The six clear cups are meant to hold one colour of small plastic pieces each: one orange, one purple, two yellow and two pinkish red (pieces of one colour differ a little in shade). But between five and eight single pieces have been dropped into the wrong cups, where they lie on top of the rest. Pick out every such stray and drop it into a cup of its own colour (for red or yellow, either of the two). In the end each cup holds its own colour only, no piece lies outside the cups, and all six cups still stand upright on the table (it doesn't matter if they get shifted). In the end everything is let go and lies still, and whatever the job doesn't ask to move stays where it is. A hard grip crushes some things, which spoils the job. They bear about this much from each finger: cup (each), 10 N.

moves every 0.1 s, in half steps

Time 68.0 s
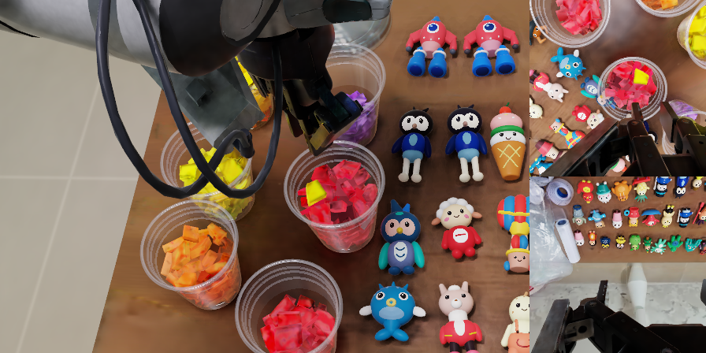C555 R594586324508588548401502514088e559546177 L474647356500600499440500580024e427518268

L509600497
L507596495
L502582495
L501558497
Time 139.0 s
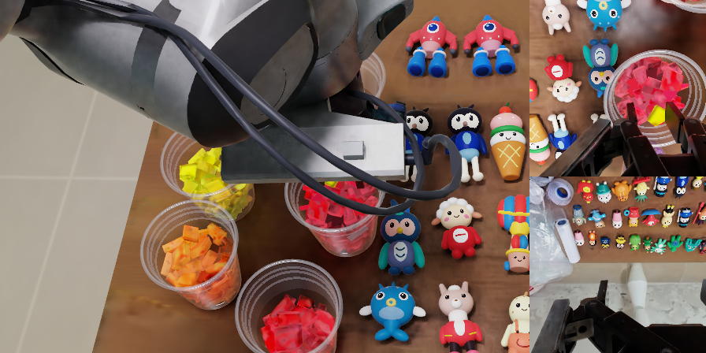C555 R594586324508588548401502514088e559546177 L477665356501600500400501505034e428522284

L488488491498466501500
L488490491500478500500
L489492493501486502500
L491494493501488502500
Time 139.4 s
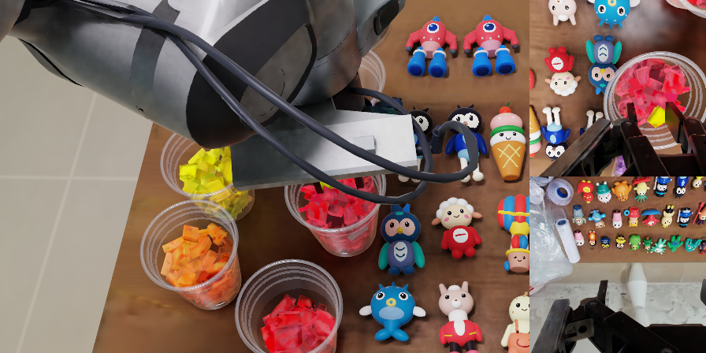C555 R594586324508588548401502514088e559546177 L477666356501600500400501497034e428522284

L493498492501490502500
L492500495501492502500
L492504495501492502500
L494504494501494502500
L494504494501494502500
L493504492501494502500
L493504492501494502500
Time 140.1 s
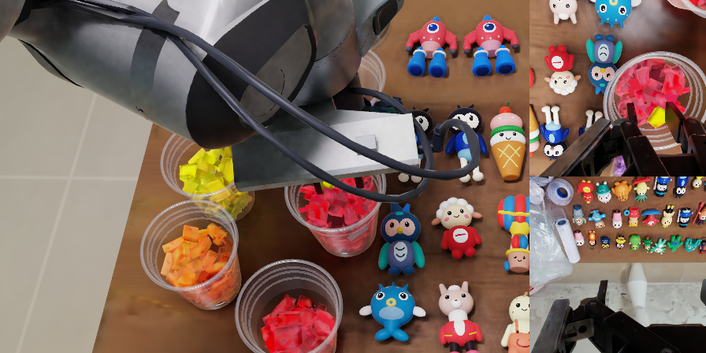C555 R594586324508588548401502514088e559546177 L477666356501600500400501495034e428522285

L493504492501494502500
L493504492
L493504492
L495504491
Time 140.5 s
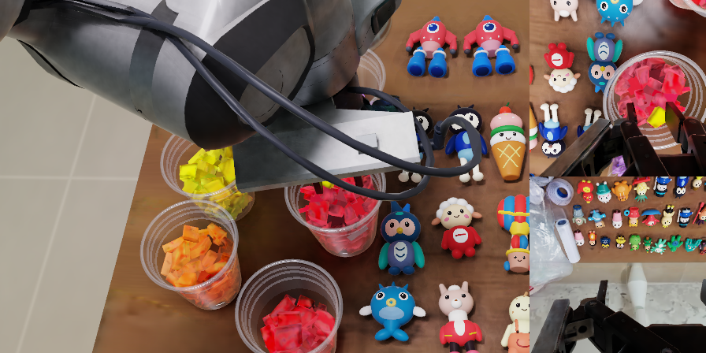C555 R594586324508588548401502514088e559546177 L476666356501600500400501494034e428522285

L495502491
L495502491
L495502491
L495502491
L495502491
L495502491
L495502491
L495498491
L495492491
L495486491
L495480491
L490478491
L486476490
L484476491
L481476490
L481476490
L483476489
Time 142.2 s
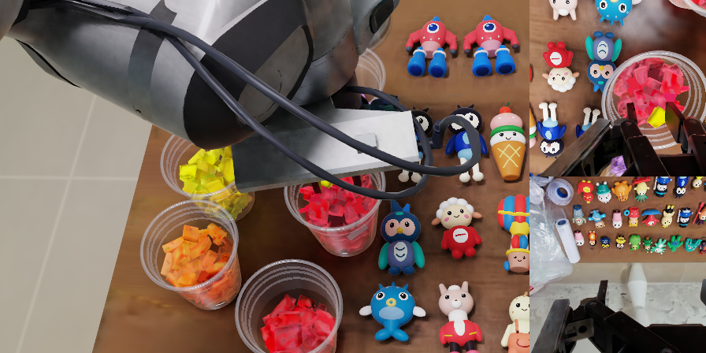C555 R594586324508588548401502514088e559546177 L476666356501600500400501493034e428522285

L485476488
L485476488
L488476490
L492476496
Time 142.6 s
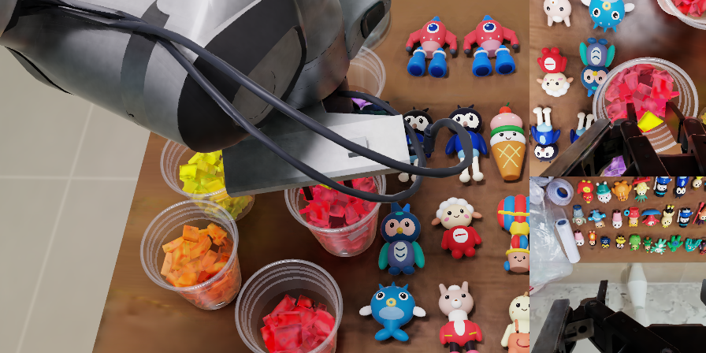C555 R594586324508588548401502514088e559546177 L474665355500600499400500493034e427521283

L501478502
L504484505
L506494504
L505502502
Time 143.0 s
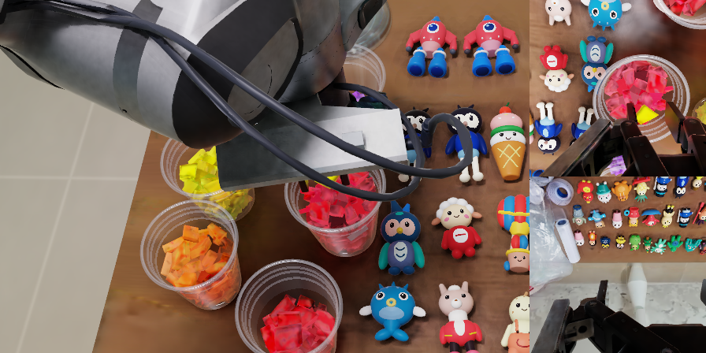C555 R594586324508588548401502514088e559546177 L474662355500600501400500493034e427520279

L503506501
L503508501
L503506501
L503506503
L503506503
L505506502
L505506502
L505506502
L506504504
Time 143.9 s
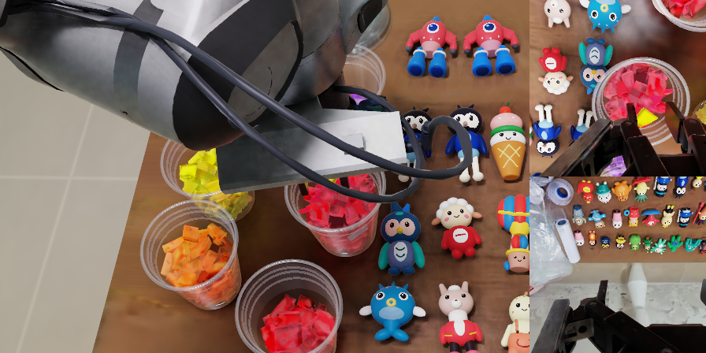C555 R594586324508588548401502514088e559546177 L473663354500600500400500493034e427520279

L504502505
L505498507
L505498507
L505498507
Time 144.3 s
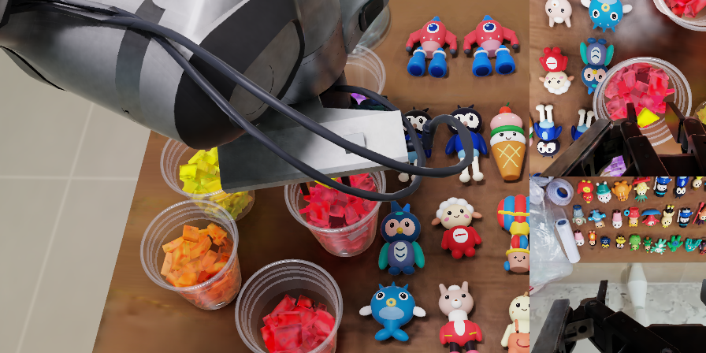C555 R594586324508588548401502514088e559546177 L474663355500600500400500493034e427521280

L501500504
hold
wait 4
L499500504500482500500
L500500506500462500500
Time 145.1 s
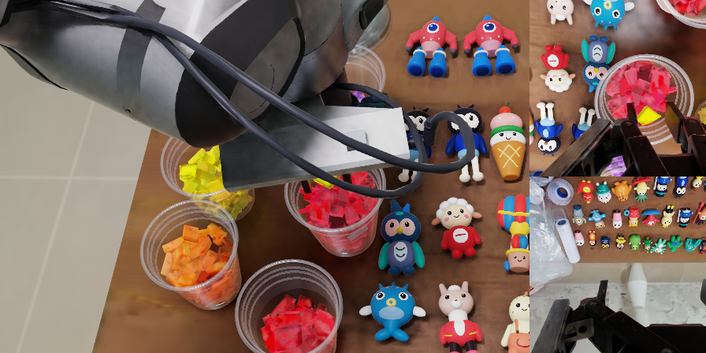C555 R594586324508588548401502514088e559546177 L474663355500600500401500490034e427521280

L503500508500444500500
L505500509500436500500
L506502506500454500500
L506504504500472500500
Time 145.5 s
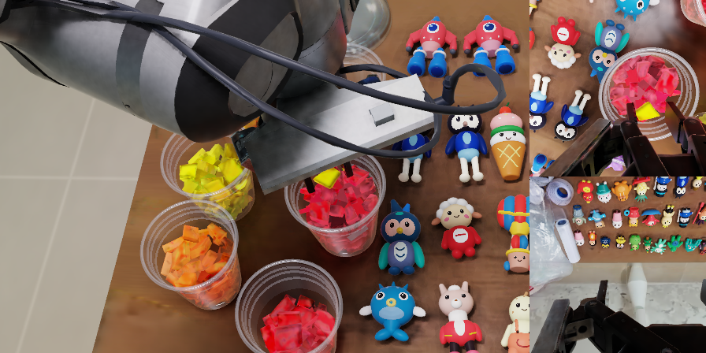C555 R594586324508588548401502514088e559546177 L474663356501600500406501466034e427521281

L504506501501486502500
L503508501501492502500
L502506499501494502500
L503506501
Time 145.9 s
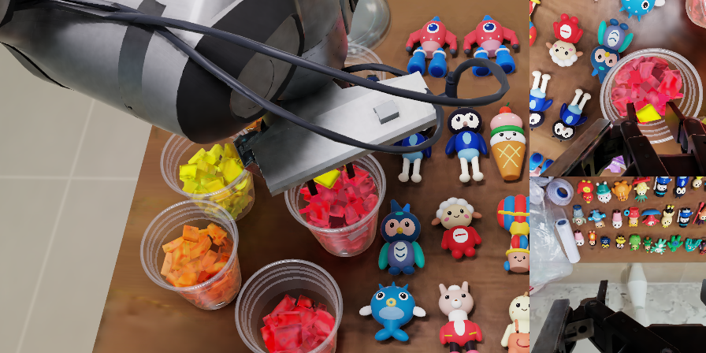C555 R594586324508588548401502514088e559546177 L474664356501600500407501463034e427521282

L501504502
hold
L501502502
hold
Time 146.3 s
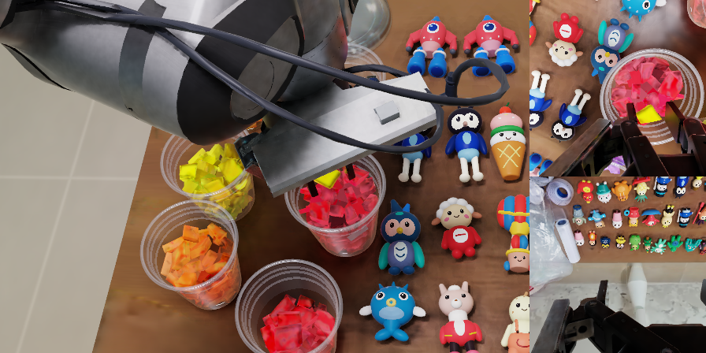C555 R594586324508588548401502514088e559546177 L474665356501600500408501462034e427521283

hold
hold
hold
hold
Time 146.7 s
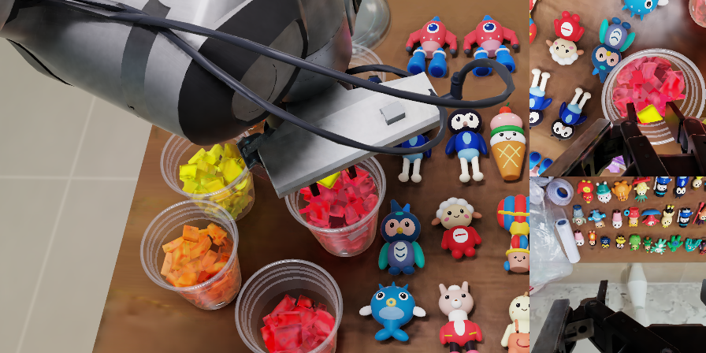C555 R594586324508588548401502514088e559546177 L475665356500600500408500461034e428521283

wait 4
L500502500
hold
L498504501
L498504501
L498506501
L498508501
L498510501
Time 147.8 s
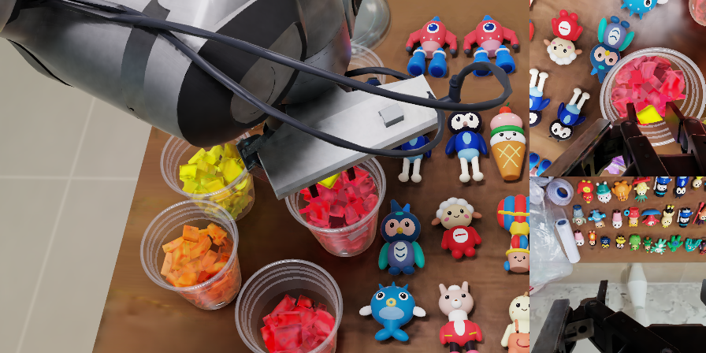C555 R594586324508588548401502514088e559546177 L474666357500600500408500461034e428522284

L500510500
L500510500
L500508500
hold
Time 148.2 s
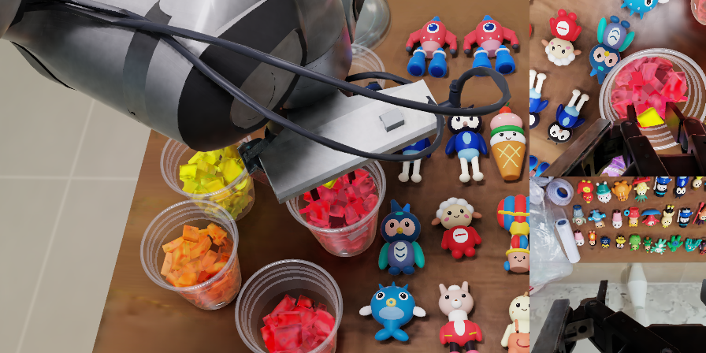C555 R594586324508588548401502514088e559546177 L474667357500600500408500461034e428522285

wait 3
L498500501
L499498503
hold
hold
L498500501500500500466
L500500500500500500466
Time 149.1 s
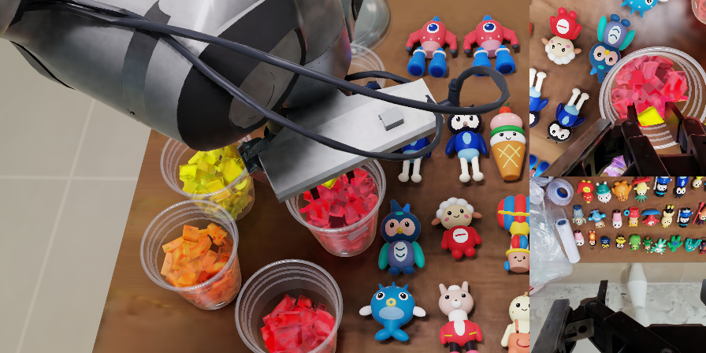C555 R594586324508588548401502514088e559546177 L474667357500600500408500461033e428522285

L500500500500500500467
L499502496498500501478
L499500496498500501478
L499500496500500500478
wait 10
L501486496
L501470496
L502446493
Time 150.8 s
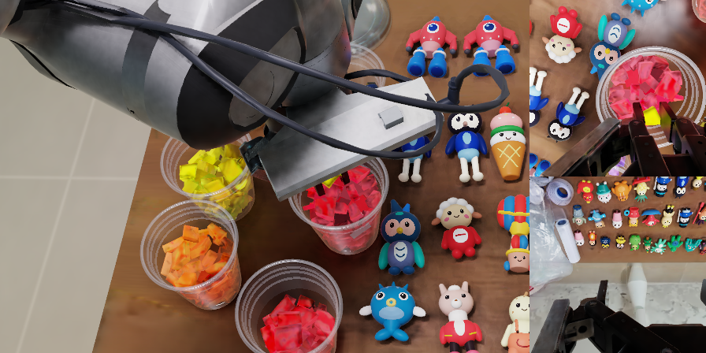C555 R594586324508588548401502514088e559546177 L474667357500600501408500461022e428522285

L504422492
L504414492
L502414495
L503438497
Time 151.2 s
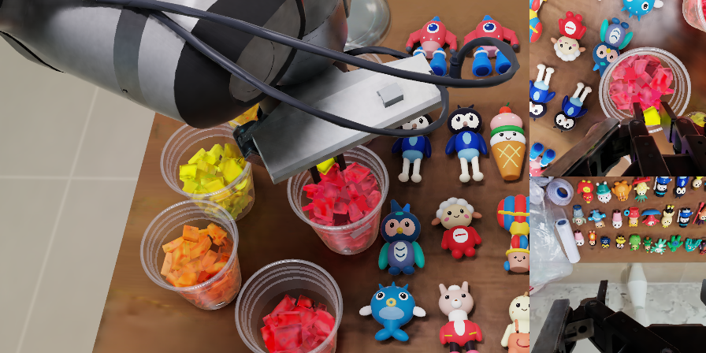C555 R594586324508588548401502514088e559546177 L474658356500600501408500460022e427520277

L503462497
L503480497
L503488497
L503490497
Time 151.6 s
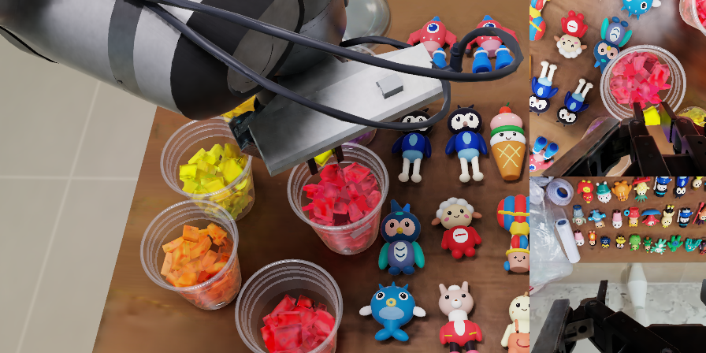C555 R594586324508588548401502514088e559546177 L474656356499600501408500460022e427519275

L503490497
L503488497
L502488499
L501488502
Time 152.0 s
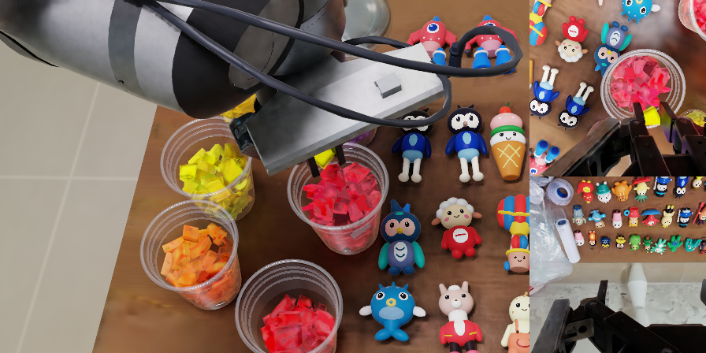C555 R594586324508588548401502514088e559546177 L475656356500600500408500461022e427519274

L501490502
L499494503
hold
hold
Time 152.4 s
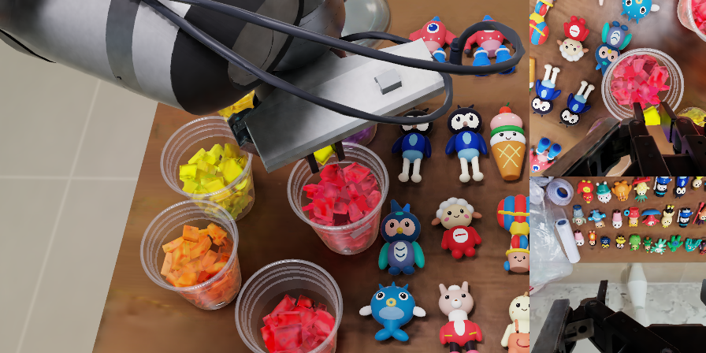C555 R594586324508588548401502514088e559546177 L475654356500600501408501461022e427519273

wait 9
L503502501
L483502506
L462502514498498501490
L412502532498496501490
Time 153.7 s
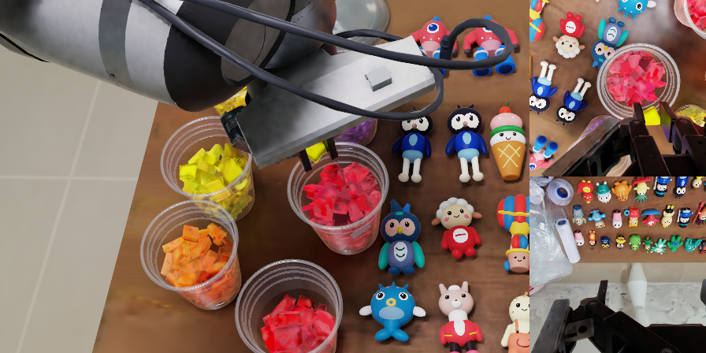C555 R594586324508588548401502514088e559546177 L472654357500600500408500461021e427519273

L370502545500494500490
L344502552500492500490
L339502548500490500490
L381510530502492499490
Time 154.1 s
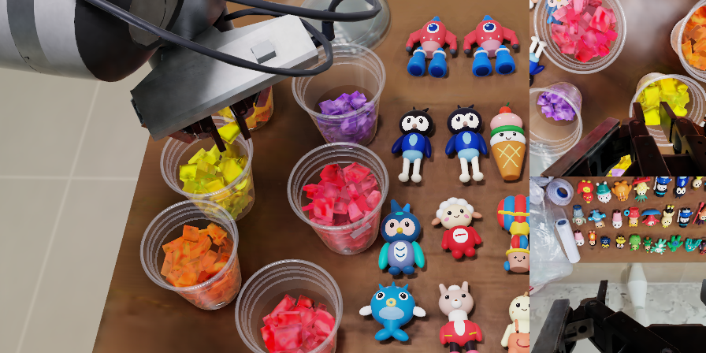C555 R594586324508588548401502514088e559546177 L453655365500600499409500458021e424519275

L427518516503492501490
L475544501503494501490
L503568497
L508566497
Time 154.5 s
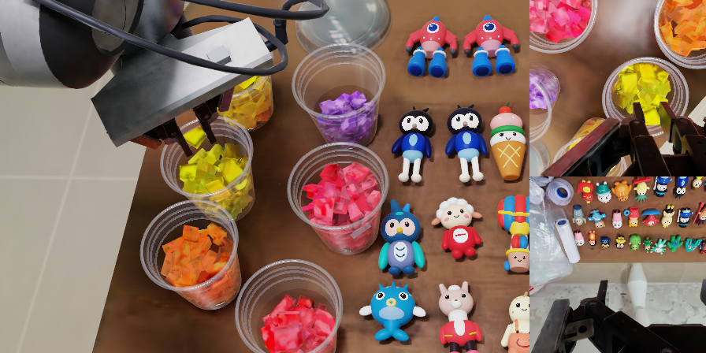C555 R594586324508588548401502514088e559546177 L444657366501600499411500455021e422519277

L506556500
L505536502503498503514
L502518506503498503513
L500508506506498504513
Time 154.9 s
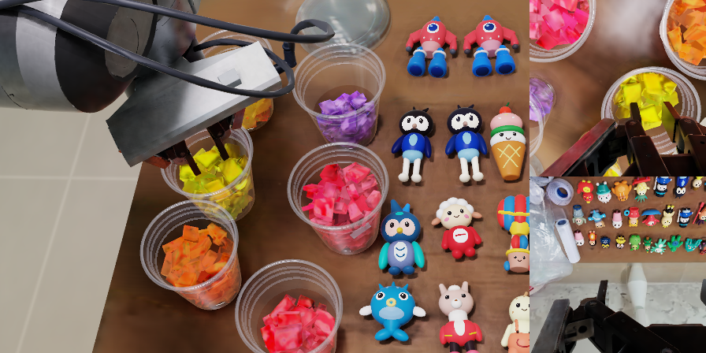C555 R594586324508588548401502514088e559546177 L445664365502600498411501455027e422521282

L498502507506498504507
L498502507506498504500
L500504506506498504500
L499504504
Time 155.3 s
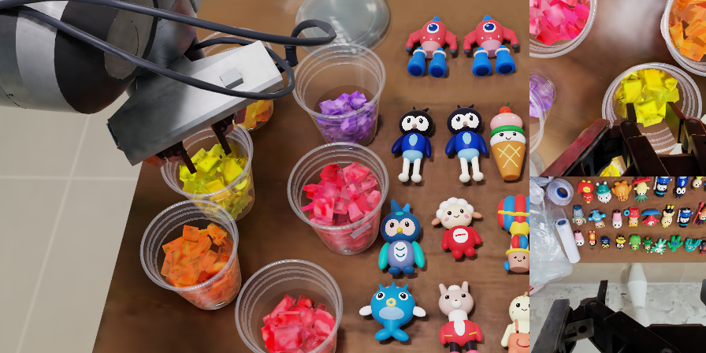C555 R594586324508588548401502514088e559546177 L445664366501600500411500454034e422521282

L500504500
L501506497
L501504496
L499504496
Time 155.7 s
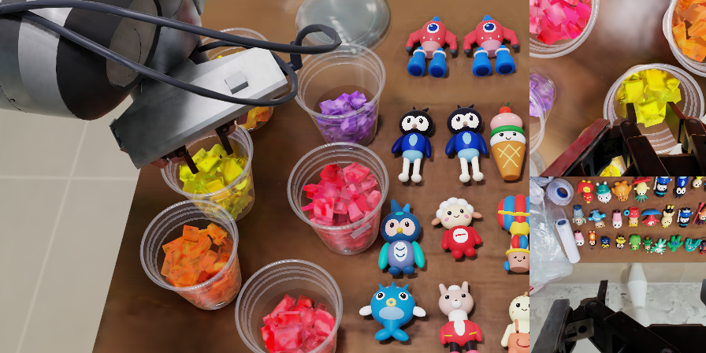C555 R594586324508588548401502514088e559546177 L445664366500600501411500454034e422521282

hold
hold
hold
hold
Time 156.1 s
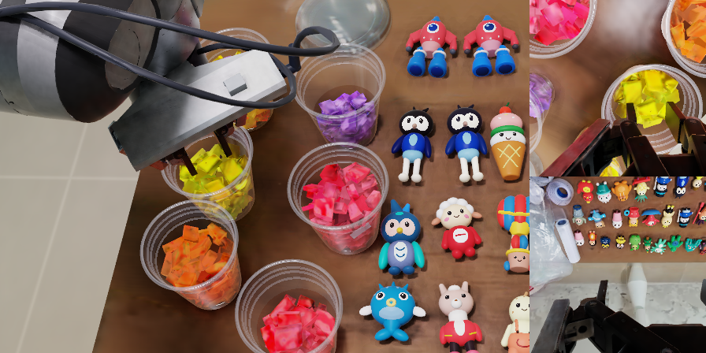C555 R594586324508588548401502514088e559546177 L445665366500600501411500454034e422520282

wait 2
L503484501
L503470501
L502436510500498500500
L500404519498494501500
L503396556497490499500
L507402589499486498500
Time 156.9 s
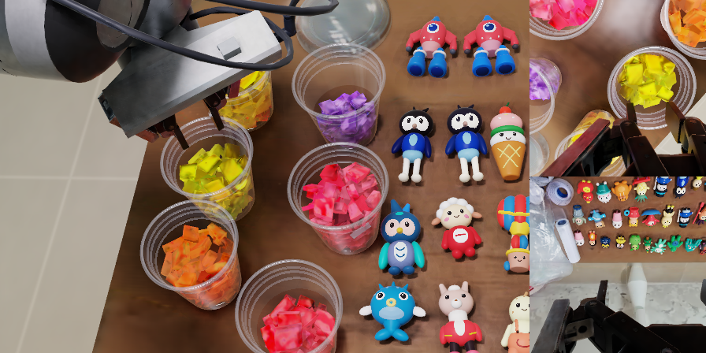C555 R594586324508588548401502514088e559546177 L444656371499600502412500452034e422520279

L510424617499482496500
L512448634496480495500
L508472629492480496500
L505488621493482498500
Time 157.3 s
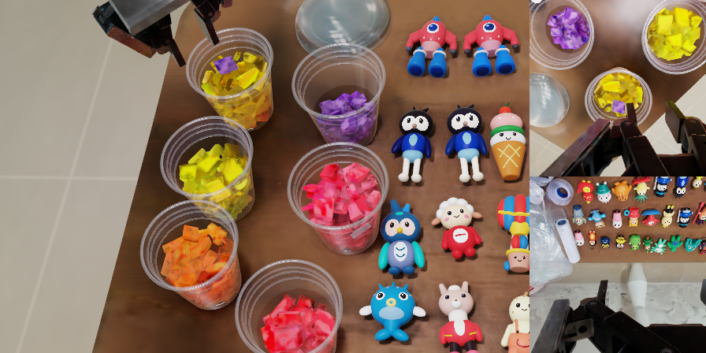C555 R594586324508588548401502514088e559546177 L445646388499600504417502445034e421521285

L504498594491484499500
L505498568493488498500
L506494540493492498500
L503490520496496499500
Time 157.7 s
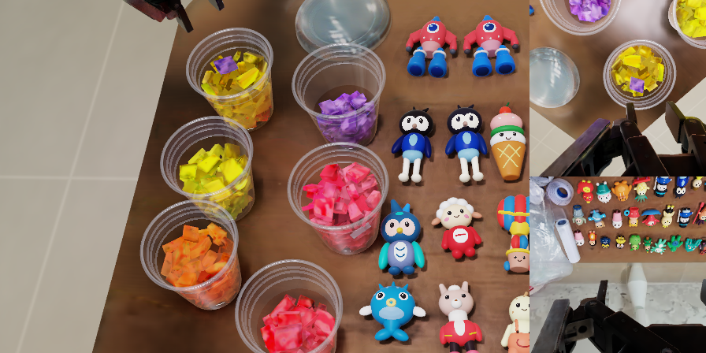C555 R594586324508588548401502514088e559546177 L446647397500600502420501440034e420525294

L501488508
L499486504
L499486503
L499486503
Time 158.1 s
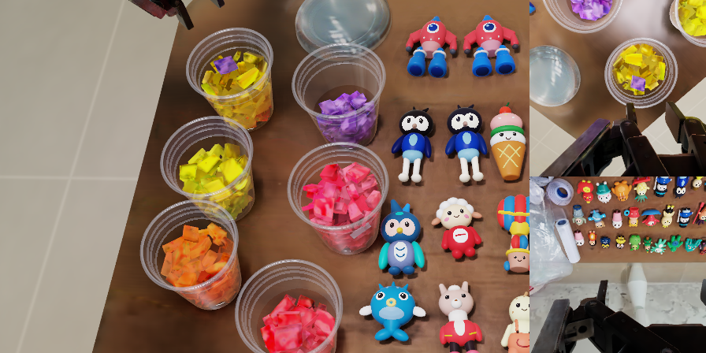C555 R594586324508588548401502514088e559546177 L446647398500600501420501440034e420525295

L501488502
L501492502
hold
hold
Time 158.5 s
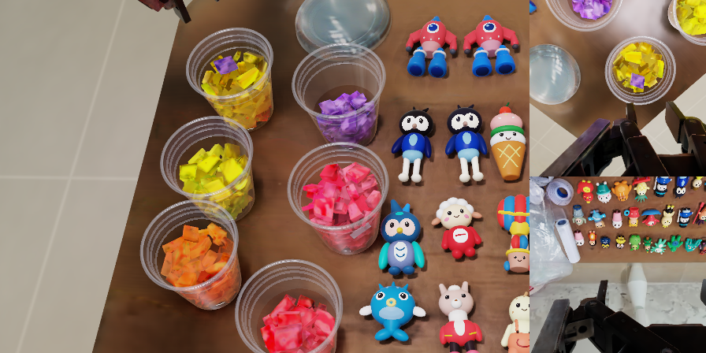C555 R594586324508588548401502514088e559546177 L446645398500600501420500439034e420525295

hold
hold
hold
hold
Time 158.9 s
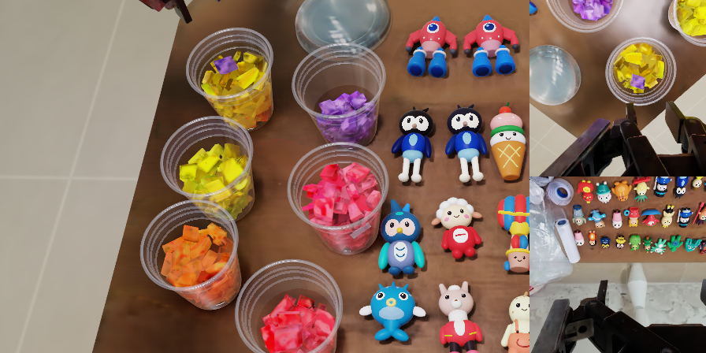C555 R594586324508588548401502514088e559546177 L446645398500600500420500439034e420525295

hold
hold
hold
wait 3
L507524495500508500494
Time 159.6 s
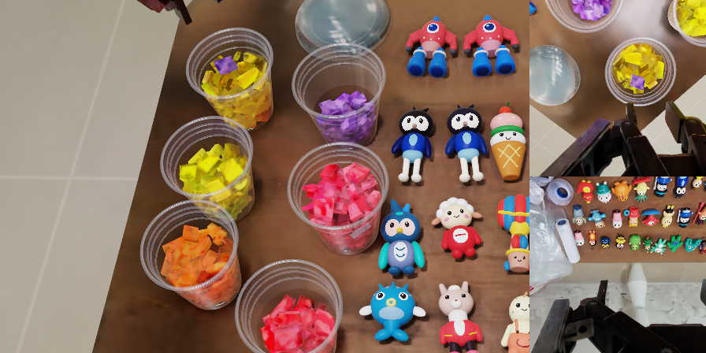C555 R594586324508588548401502514088e559546177 L446646398500600500420500439034e420526296

L513548489500516500494
L514578486500524500495
L513602489502530499500
L507598491501524497500
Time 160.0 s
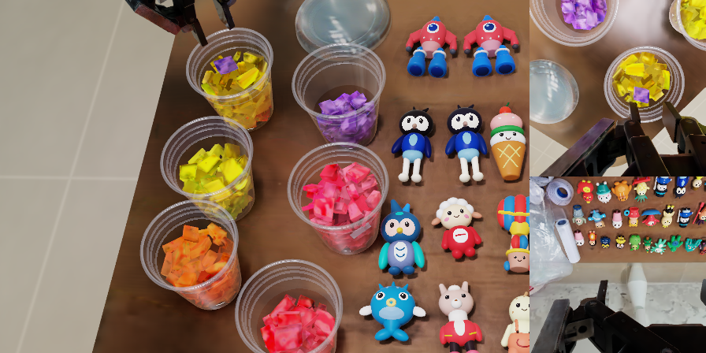C555 R594586324508588548401502514088e559546177 L448653397499600499416499445029e420527299

L504586494501516497500
L501558497502510499500
L496536501504508501500
L493518505504506501500
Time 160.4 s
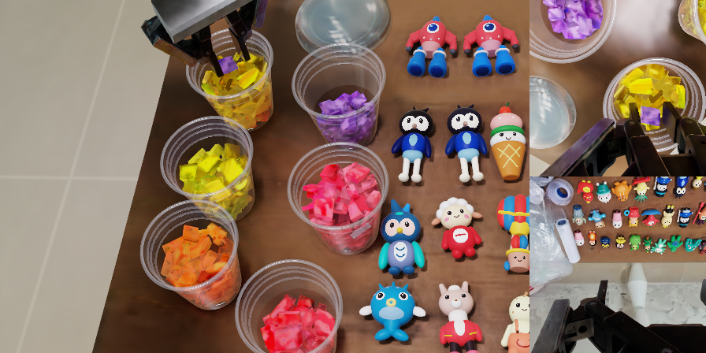C555 R594586324508588548401502514088e559546177 L449665396501600498413500450029e419531305

L491508505504504501500
L489504506
L488502509
L490504508
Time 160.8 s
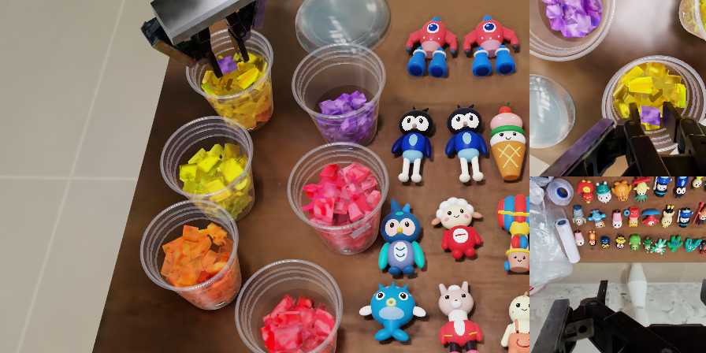C555 R594586324508588548401502514088e559546177 L449666396501600499414500450029e419531305

L490504508
L492504507503504501500
L492504507503506501500
L494506506503506501500
L494506506503506501500
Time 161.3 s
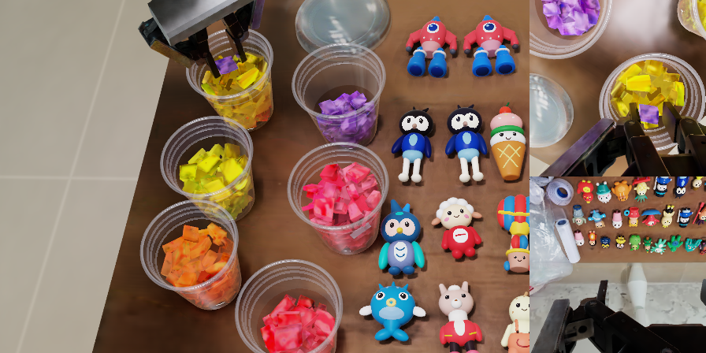C555 R594586324508588548401502514088e559546177 L448666397500600499413500450029e419531306

L496508508
L499510504
L503510503
L503510501
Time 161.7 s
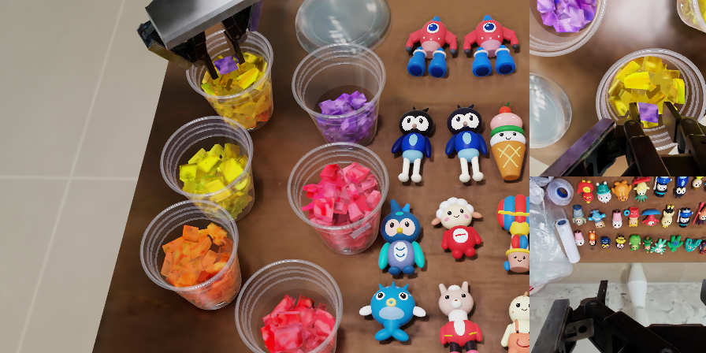C555 R594586324508588548401502514088e559546177 L447667397500600500413500451029e419532306

L503508501
L503504501
L503502501502500499471
L503500501502500499471
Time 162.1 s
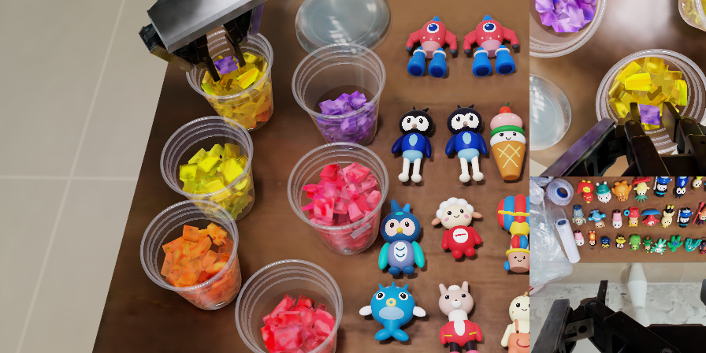C555 R594586324508588548401502514088e559546177 L447668397500600500413500451028e419532307

L503500501500500500472
L502500499500500500483
L502500499500500500483
L502500499500500500483
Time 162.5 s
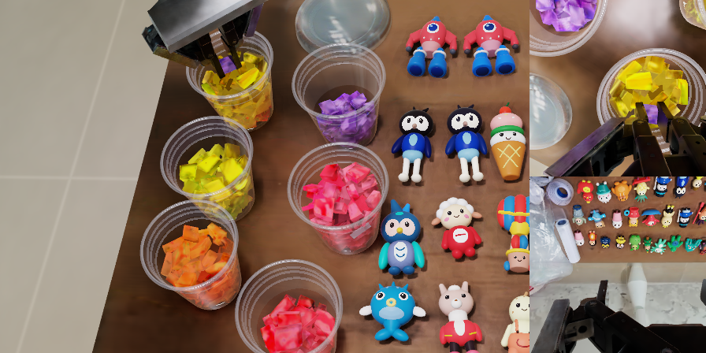C555 R594586324508588548401502514088e559546177 L447668398500600500413500452016e419532307

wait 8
L501482497
L501464497
L506430494
L510398488
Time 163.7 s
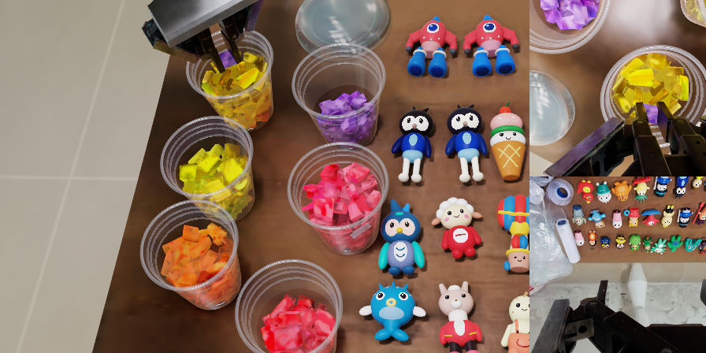C555 R594586324508588548401502514088e559546177 L448667398500600501412500452016e420532306

L543400472
L574416456
L612450438497498499490
L637480425497494499490
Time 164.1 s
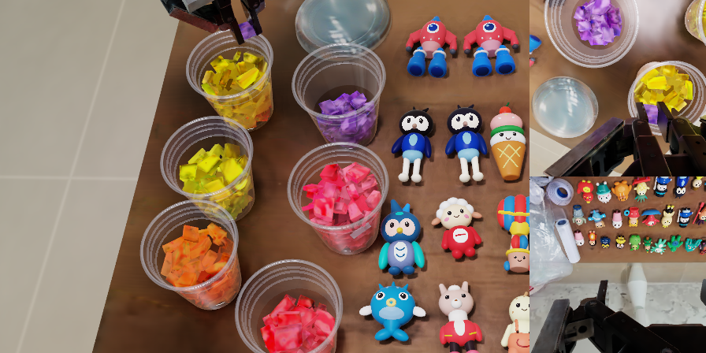C555 R594586324508588548401502514088e559546177 L459655395500600502412501453016e423528299

L635498421496492499490
L623502424496492499490
L580508446498492501490
L543514465498492501490
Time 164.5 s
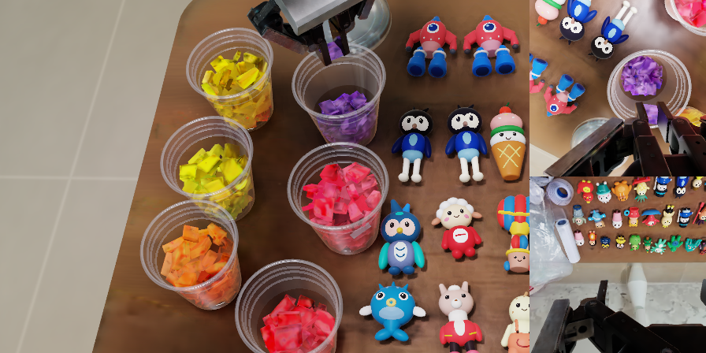C555 R594586324508588548401502514088e559546177 L478656386500600501412501452016e428528298

L507552483498494501490
L490590495498494501490
L485592501
L490582502
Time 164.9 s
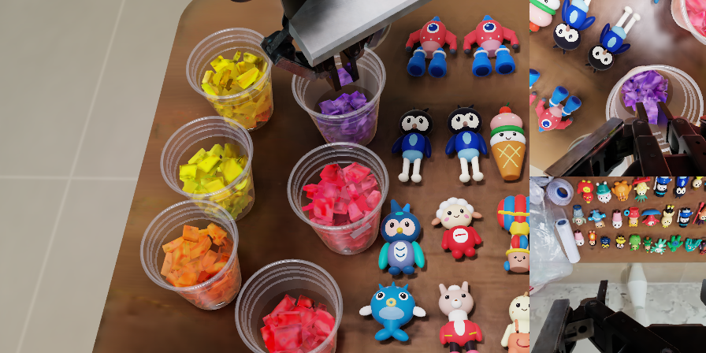C555 R594586324508588548401502514088e559546177 L478665384501600499413500451016e429530302

L494550502501496502514
L499520503503496501508
L499498504503496503508
L498490505
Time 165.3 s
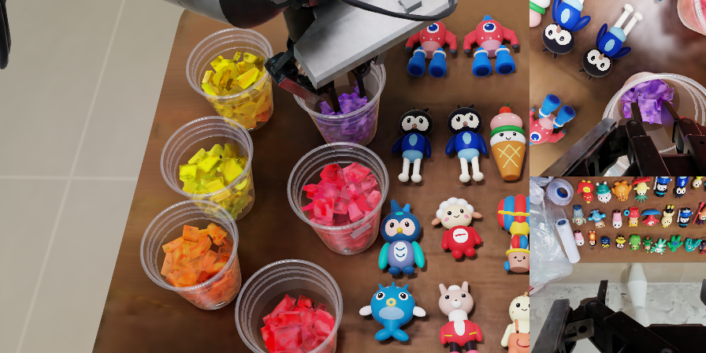C555 R594586324508588548401502514088e559546177 L479671384501600499413500451025e429533306

L498490505
L495490504
L495492504
L494492502
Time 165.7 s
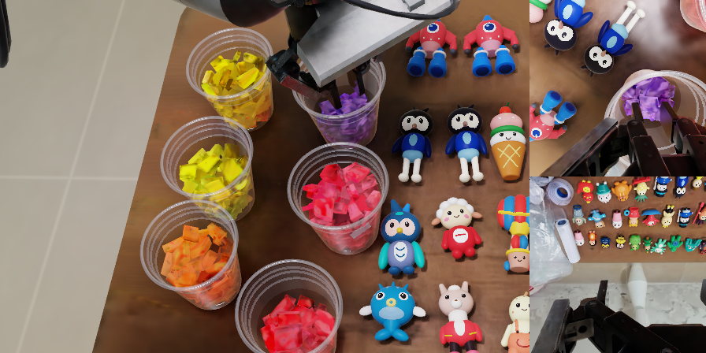C555 R594586324508588548401502514088e559546177 L478670385500600500413500450024e429533306

L496494499
L497494497
L499496496
L498498494
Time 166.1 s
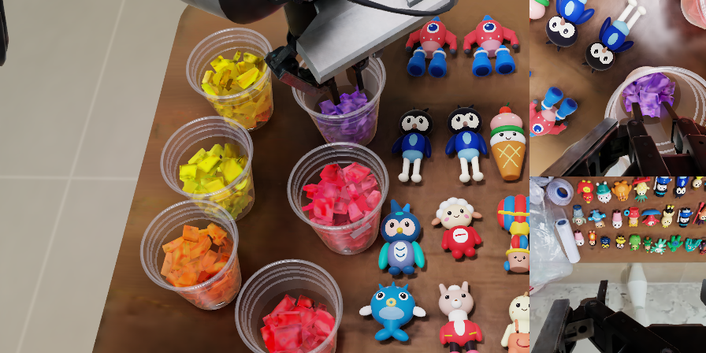C555 R594586324508588548401502514088e559546177 L478669385500600501414500449024e429532305

L498500494
L496502495
L496502495
L497502497
